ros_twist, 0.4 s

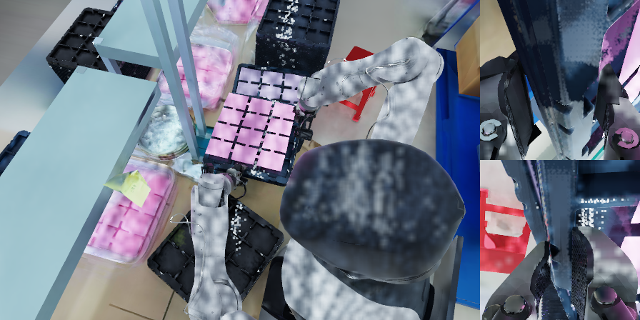R 262 -562 160, 5 -22 -97, 98 18 1, 12. L 375 -235 148, -13 -72 -69, 12 -70 71, 34. Camera 185 172 1146, 20 -40 -89, -89 -45 0

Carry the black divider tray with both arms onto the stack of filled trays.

right_twist: {linear: {x: 0.021, y: -0.117, z: -0.006}, angular: {x: -0.01, y: 0.00, z: 0.14}}
right_gripper: {position: 0.000}
left_twist: {linear: {x: -0.025, y: -0.104, z: -0.009}, angular: {x: -0.01, y: -0.01, z: 0.14}}
left_gripper: {position: 0.000}
